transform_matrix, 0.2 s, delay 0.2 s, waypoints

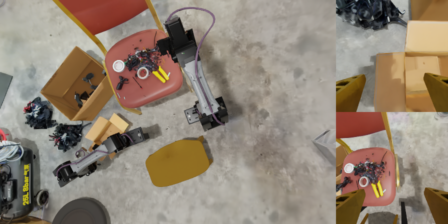R 305 -208 734, 57 9 -82, 0 -99 -11, 93. L 23 592 158, 55 25 -80, 53 -84 11, 94. Camera -76 -195 1659, 11 12 -99, -34 -93 -16
right matrix: 0.822 0.001 0.570 0.305 -0.062 -0.994 0.090 -0.208 0.566 -0.109 -0.817 0.734; gripper: 0.093
left matrix: 0.641 0.534 0.552 0.023 0.486 -0.838 0.246 0.592 0.594 0.111 -0.797 0.158; gripper: 0.094

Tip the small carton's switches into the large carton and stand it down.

right matrix: 0.821 -0.001 0.571 0.305 -0.059 -0.995 0.084 -0.207 0.568 -0.102 -0.817 0.735; gripper: 0.094
left matrix: 0.640 0.529 0.557 0.020 0.474 -0.843 0.255 0.598 0.604 0.101 -0.790 0.165
